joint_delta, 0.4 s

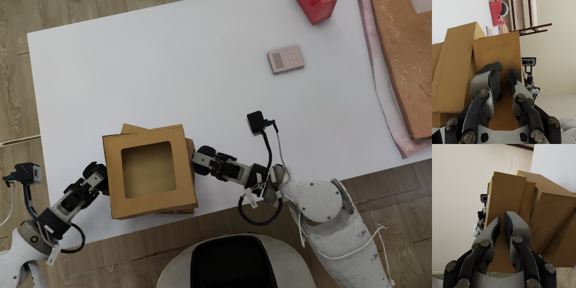R joints -91 -78 72 -114 -6 8 42, 374 41 191, 50 86 -8, 14 -17 -98, 6. L joints 102 -79 -114 -112 -7 -3 -67, 375 228 193, 66 -74 -13, -8 -24 97, 7. Camera 245 22 881, 21 -3 -98, -16 -99 0

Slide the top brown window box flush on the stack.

R403437439449393512348499 L332633594693411460411499
